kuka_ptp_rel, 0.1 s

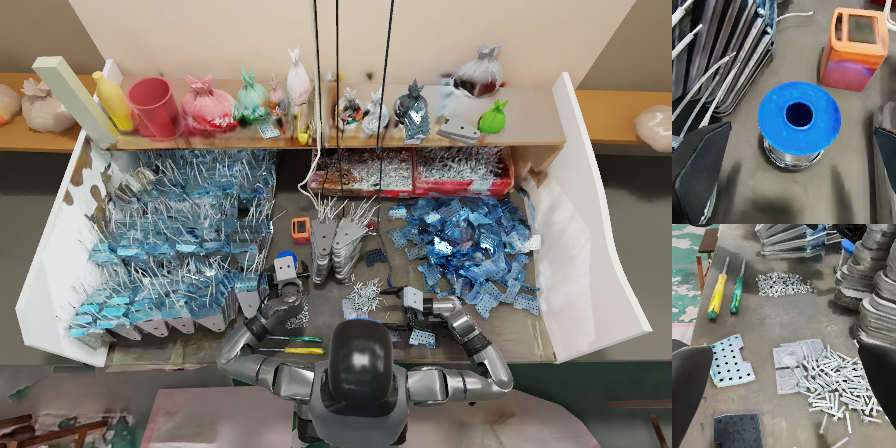R joints -15 -68 6 -28 50 17 59, 202 -64 117, 3 95 -31, 100 -4 -1, 81. L joints -28 65 -23 -30 -93 21 68, 325 203 86, 83 22 -52, 26 -97 0, 82. Camera -107 45 1157, 47 2 -88, 4 -100 0

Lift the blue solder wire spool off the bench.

R: GRIP(81.5)
L: PTP_REL {A1 -0.47, A2 -1.21, A3 -0.93, A4 3.04, A5 1.97, A6 -0.19, A7 -2.37}
